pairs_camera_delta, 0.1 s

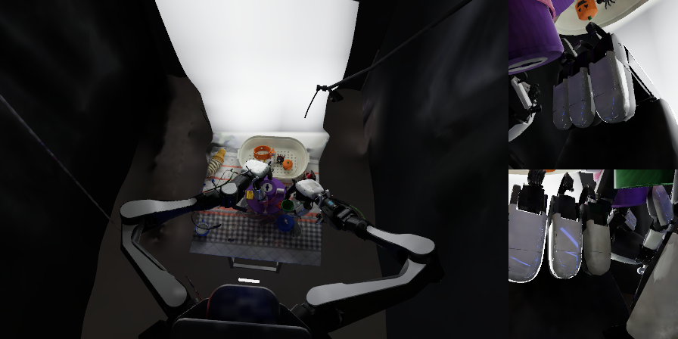R 134 137 1154, -86 39 33, 19 85 -49, 46, tips 35 107 72, 37 36 78, 22 74 7, 37 72 -7, 50 71 -23. L 46 72 1168, 61 54 58, 25 -83 50, 70, tips 21 -119 81, 21 -23 83, 19 -76 9, 34 -74 0, 49 -77 -18. Camera 1162, 1 -52 -86

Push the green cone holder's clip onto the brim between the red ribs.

R: position x=-11 y=-7 z=+4 rotation rx=+0.1 ry=-0.3 rz=+0.2 grip=-46 thumb thumb_x=+0 thumb_y=+0 thumb_z=+0 | L: position x=+0 y=+0 z=+0 rotation rx=+0.0 ry=+0.0 rz=-0.1 grip=-45 index index_x=+0 index_y=+0 index_z=+0
